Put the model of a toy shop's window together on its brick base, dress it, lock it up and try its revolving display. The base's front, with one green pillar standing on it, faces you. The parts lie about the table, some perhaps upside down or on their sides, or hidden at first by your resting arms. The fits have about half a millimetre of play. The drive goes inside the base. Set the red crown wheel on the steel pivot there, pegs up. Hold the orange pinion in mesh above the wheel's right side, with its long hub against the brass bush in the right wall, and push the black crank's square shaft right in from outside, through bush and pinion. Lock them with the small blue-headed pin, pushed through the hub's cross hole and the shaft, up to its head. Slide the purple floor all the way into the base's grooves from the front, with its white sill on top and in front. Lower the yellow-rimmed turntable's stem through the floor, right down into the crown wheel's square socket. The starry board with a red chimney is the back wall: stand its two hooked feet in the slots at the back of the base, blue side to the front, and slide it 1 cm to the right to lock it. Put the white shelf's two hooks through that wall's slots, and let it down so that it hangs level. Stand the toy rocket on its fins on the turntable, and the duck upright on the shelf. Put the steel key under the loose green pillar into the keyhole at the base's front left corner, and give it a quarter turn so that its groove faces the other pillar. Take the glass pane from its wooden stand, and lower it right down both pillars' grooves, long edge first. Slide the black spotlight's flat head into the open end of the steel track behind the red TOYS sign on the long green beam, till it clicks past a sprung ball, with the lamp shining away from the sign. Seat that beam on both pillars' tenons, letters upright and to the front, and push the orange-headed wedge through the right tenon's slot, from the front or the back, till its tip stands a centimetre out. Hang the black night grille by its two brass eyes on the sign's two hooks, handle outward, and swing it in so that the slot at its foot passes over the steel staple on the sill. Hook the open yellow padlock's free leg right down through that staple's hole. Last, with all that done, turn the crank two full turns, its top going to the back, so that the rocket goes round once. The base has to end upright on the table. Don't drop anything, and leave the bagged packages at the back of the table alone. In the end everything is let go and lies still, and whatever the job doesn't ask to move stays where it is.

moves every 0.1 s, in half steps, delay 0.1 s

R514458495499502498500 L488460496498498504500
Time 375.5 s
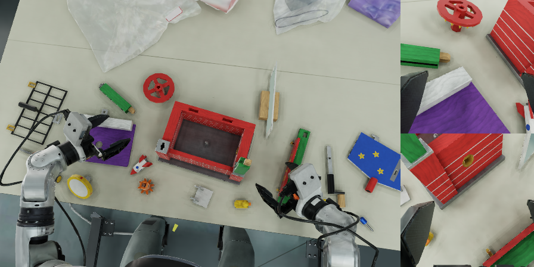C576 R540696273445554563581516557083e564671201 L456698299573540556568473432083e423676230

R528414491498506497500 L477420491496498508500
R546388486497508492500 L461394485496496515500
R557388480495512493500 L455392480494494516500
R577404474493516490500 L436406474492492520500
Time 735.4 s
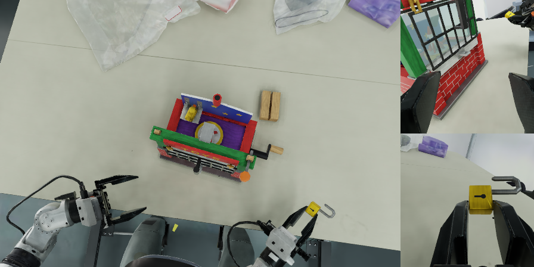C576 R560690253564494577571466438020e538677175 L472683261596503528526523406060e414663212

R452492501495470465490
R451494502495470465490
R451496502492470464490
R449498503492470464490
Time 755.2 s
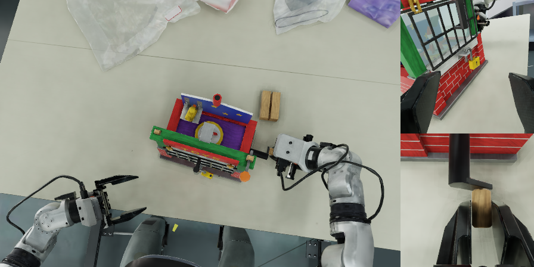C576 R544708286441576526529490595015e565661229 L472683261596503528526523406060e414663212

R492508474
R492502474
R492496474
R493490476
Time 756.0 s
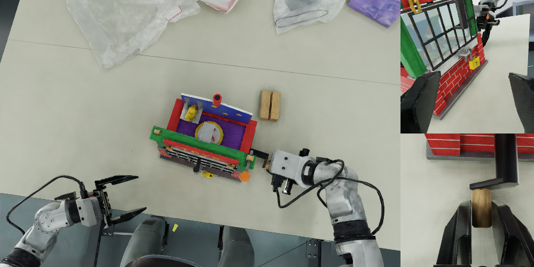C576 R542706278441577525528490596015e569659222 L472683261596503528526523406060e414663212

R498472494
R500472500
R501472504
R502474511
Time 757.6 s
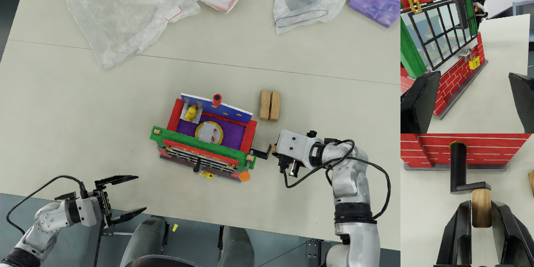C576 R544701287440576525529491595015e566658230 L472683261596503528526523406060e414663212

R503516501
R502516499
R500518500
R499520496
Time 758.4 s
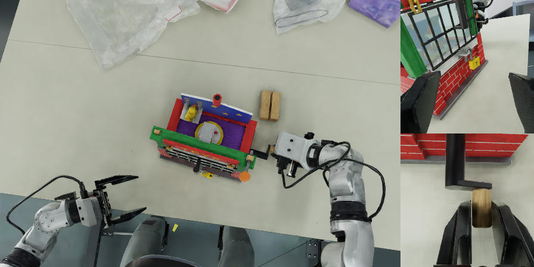C576 R544706287441576526529490595015e565660230 L472683261596503528526523406060e414663212

R499506496
R499506496
R499506496
R499504496
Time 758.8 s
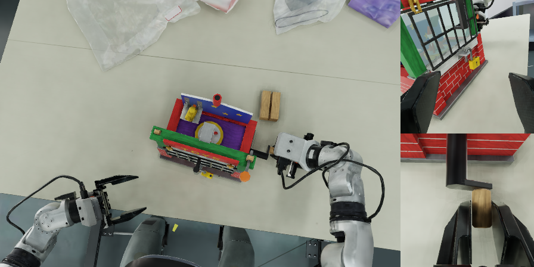C576 R544706287441576526529490595015e565660230 L472683261596503528526523406060e414663212

R499504496
R501504497
hold
hold
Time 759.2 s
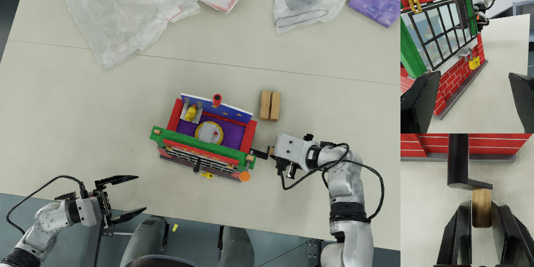C576 R544706287441576526528490595015e565661230 L472683261596503528526523406060e414663212

hold
hold
R500500500500500500515
R500500500500500500515
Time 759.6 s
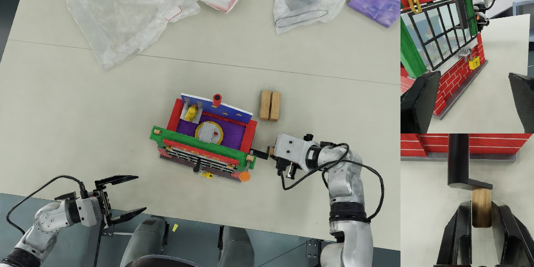C576 R544707287441576525528490595020e565661230 L472683261596503528526523406060e414663212

R498498501500500500509
hold
hold
hold
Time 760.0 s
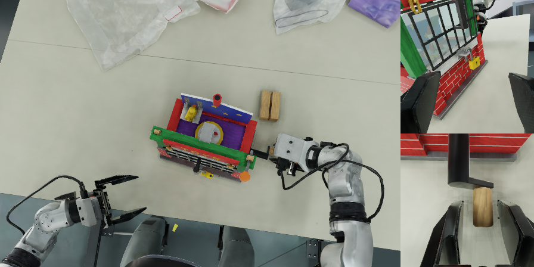C576 R544707287441576525529490595029e565660230 L472683261596503528526523406060e414663212

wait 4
R511484495
R520470491
R529458490
R529456490
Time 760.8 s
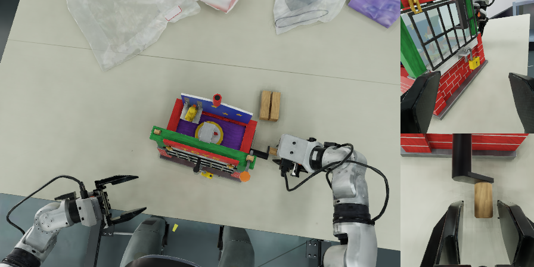C576 R547703285441577524528491596029e566659229 L472683261596503528526523406060e414663212

R528454488503502505500
R523454487506502508500
R514450481510506518500
R506446474512510528500
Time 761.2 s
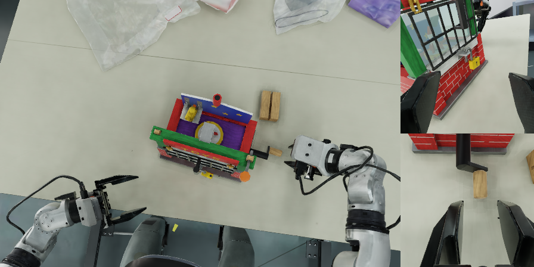C576 R551696282439575527530491595029e569656224 L472683261596503528526523406060e414663212

R502436467515514536500
R500428468517514539500
R500422471520516540500
R500420471521516541500e511466442
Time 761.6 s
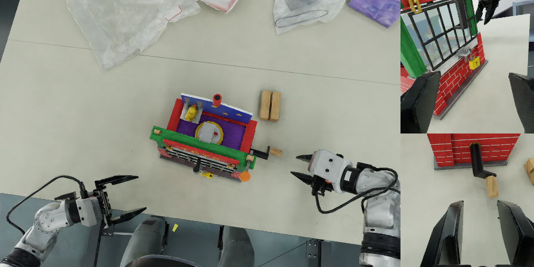C576 R552688275428559536540493591029e572653214 L472683261596503528526523406060e414663212

R500418471523516540500e509462443
R502418472524516542500
R501420473522516543500
R504414473523516540500
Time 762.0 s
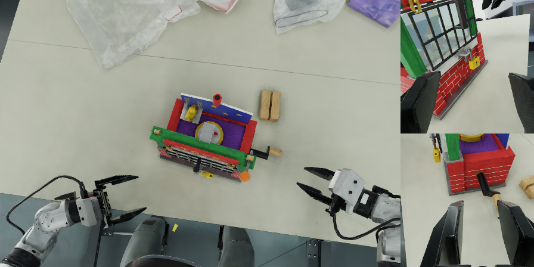C576 R552677268421538548550497586029e573647204 L472683261596503528526523406060e414663212

R505414472524516539500
R505412472524518539500
R505434487520512525500
R504454502517506510500
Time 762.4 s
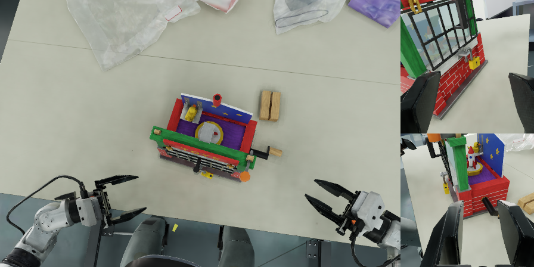C576 R553667262420516558559503580029e572643197 L472683261596503528526523406060e414663212

R503476508511502502500
R504492502
R506496501
R506498501
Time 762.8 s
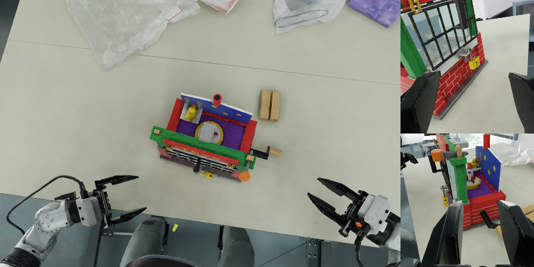C576 R553664263420513559559500581029e572642196 L472683261596503528526523406060e414663212

R506500501
R504500499
hold
hold
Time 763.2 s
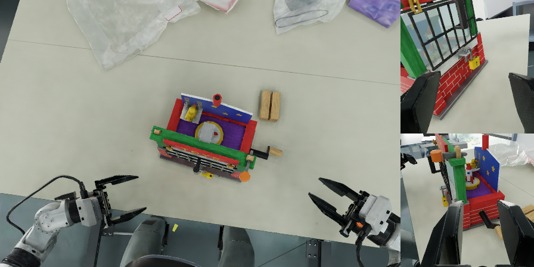C576 R553664263420512559560500580029e572642196 L472683261596503528526523406060e414663212

hold
hold
hold
hold
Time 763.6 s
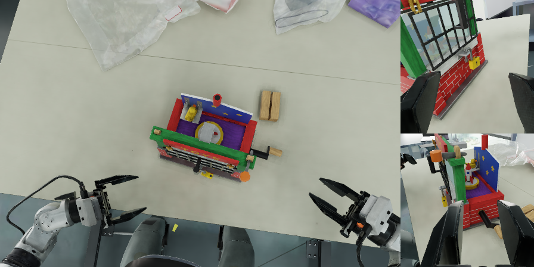C576 R553664263421512559560500580029e572642196 L472683261596503528526523406060e414663212

hold
hold
hold
hold
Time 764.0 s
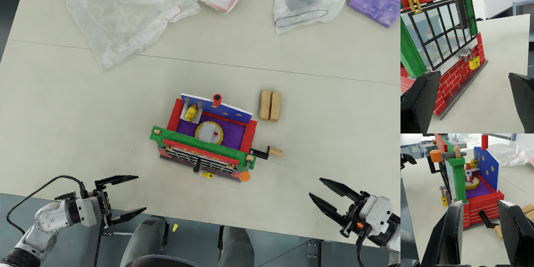C576 R553664263421512559560500580029e572642196 L472683261596503528526523406060e414663212

hold
hold
hold
hold
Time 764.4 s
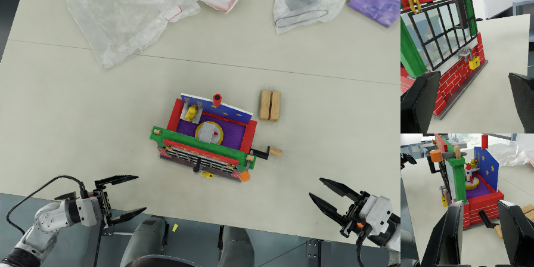C576 R553664263421512559560500580029e572642196 L472683261596503528526523406060e414663212

done
